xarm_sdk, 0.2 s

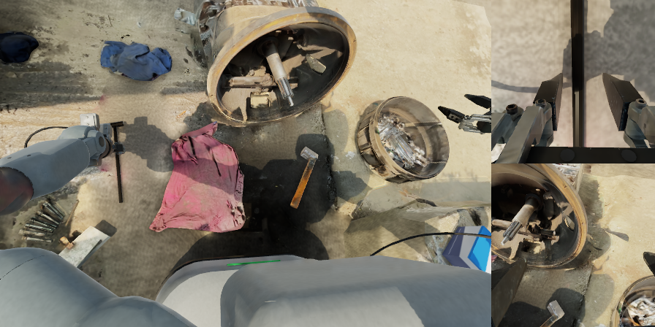R 419 -456 549, 75 30 -59, 37 -93 0, 101. L 431 431 35, 22 -5 -97, 10 -99 7, 37. Camera 150 196 1028, 22 -23 -95, -6 -97 22
right.set_servo_cartesian([419.5, -455.8, 549.4, -179.6, -53.5, 21.3])
right.set_gripper_position(850)
left.set_servo_cartesian([430.8, 430.9, 35.4, 175.8, -12.2, 6.8])
left.set_gripper_position(307)

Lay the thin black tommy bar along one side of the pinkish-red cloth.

left.set_servo_cartesian([429.8, 430.9, 31.8, 175.9, -12.2, 6.9])
left.set_gripper_position(310)
